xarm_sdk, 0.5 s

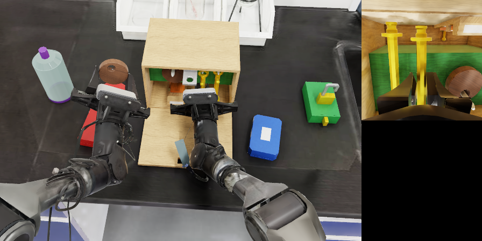R 619 -32 94, 99 10 -9, -10 100 -1, 11. L 527 168 228, 99 9 6, -11 88 46, 63. Camera 17 -17 816, 56 4 -82, 7 -100 0
right.set_servo_cartesian([618.9, -31.7, 94.2, -173.1, 84.8, -167.6])
right.set_gripper_position(109)
left.set_servo_cartesian([527.3, 167.6, 228.2, 82.2, 62.2, 88.0])
left.set_gripper_position(601)

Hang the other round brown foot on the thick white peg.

right.set_servo_cartesian([628.7, -30.0, 94.0, -174.6, 85.0, -169.1])
right.set_gripper_position(0)
left.set_servo_cartesian([527.4, 167.5, 228.3, 82.1, 62.2, 88.0])
left.set_gripper_position(204)
